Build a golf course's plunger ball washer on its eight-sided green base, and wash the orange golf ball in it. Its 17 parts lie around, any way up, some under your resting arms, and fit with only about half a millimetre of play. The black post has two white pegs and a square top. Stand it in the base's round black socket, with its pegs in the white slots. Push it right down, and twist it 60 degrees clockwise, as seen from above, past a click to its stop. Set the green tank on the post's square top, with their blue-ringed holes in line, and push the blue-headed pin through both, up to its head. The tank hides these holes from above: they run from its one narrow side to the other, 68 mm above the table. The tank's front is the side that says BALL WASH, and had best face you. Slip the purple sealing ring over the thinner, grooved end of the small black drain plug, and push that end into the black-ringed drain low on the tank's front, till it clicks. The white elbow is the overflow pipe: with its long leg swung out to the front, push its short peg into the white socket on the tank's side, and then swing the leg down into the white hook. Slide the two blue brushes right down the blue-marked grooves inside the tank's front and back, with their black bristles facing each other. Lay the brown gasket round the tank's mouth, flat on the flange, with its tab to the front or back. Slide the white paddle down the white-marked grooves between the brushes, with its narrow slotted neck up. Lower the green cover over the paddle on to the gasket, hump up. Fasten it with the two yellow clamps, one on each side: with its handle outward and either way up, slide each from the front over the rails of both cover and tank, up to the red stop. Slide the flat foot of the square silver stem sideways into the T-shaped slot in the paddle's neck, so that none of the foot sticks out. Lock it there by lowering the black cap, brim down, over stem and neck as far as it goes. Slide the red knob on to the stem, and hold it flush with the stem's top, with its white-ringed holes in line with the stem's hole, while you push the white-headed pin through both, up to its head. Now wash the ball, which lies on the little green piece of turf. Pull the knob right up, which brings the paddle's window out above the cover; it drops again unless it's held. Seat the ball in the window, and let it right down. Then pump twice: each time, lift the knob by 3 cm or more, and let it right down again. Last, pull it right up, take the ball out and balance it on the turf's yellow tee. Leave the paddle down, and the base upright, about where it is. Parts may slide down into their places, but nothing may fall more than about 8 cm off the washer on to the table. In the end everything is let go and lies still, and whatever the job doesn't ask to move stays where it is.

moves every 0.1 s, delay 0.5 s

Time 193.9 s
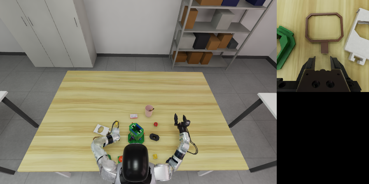C550 R582714378499492600406466496065e561736298 L442773348454589496493500600031e442713321

hold
hold
hold
hold
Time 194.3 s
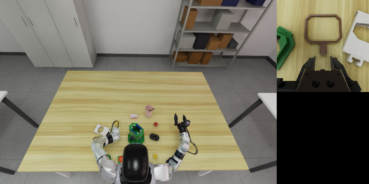C550 R582714378499492600406466496065e561736298 L441772349454589497492499600031e442713321

hold
L497506500
L494510500
L493512499
L495511499
L497510499
L498507499
L498507498e501498501
L498507498e501498501
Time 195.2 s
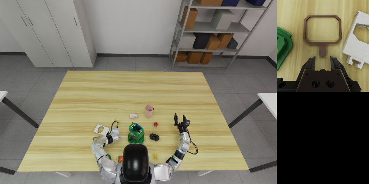C550 R582714378499492600406466496065e561736298 L440774349454589497492499600031e442714321

L497508496
L497508497
L498506497499500499469
L499505497499500499469
